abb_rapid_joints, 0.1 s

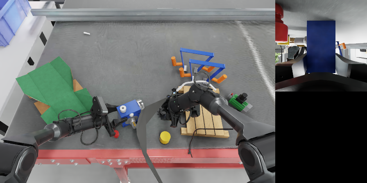R joints 9 97 -64 29 46 93, 355 -160 60, 22 41 -89, 96 -23 13, 36. L joints -14 111 -50 72 -55 -34, 357 27 74, 32 -89 -32, 94 33 0, 54. Camera 0 -9 746, 57 -5 -82, -10 -99 -1
T_ROB_R: MoveAbsJ [9.1,97.2,-64.0,29.4,46.0,93.3], vmax, fine, tool0;
T_ROB_R: g_MoveTo 35.7;
T_ROB_L: MoveAbsJ [-13.9,110.5,-50.5,71.6,-54.9,-34.4], vmax, fine, tool0;
T_ROB_L: g_MoveTo 54.1;

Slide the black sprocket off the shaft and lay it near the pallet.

T_ROB_R: MoveAbsJ [6.5,103.1,-65.4,32.0,49.4,93.7], vmax, fine, tool0;
T_ROB_R: g_MoveTo 0.4;
T_ROB_L: g_MoveTo 13.2;
